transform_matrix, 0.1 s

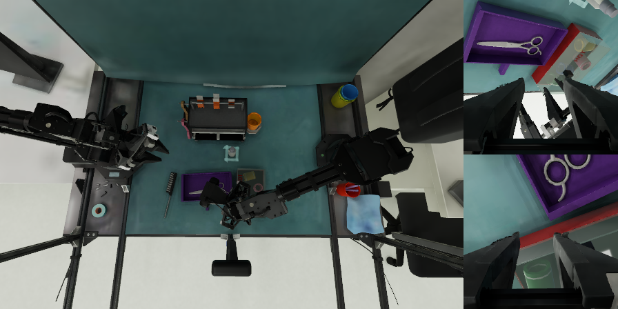R -188 -6 89, 3 15 -99, 92 -39 -3, 28. L -38 222 221, -9 -58 -81, 53 -72 45, 34. Camera -154 5 783, 21 -1 -98, 1 -100 1
right matrix: 0.393 0.919 0.026 -0.188 0.908 -0.392 0.148 -0.006 0.146 -0.034 -0.989 0.089; gripper: 0.028
left matrix: 0.841 0.533 -0.089 -0.038 0.392 -0.715 -0.578 0.222 -0.372 0.451 -0.811 0.221; gripper: 0.034

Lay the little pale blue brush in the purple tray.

right matrix: 0.541 0.841 0.019 -0.204 0.827 -0.536 0.169 -0.040 0.152 -0.076 -0.985 0.112
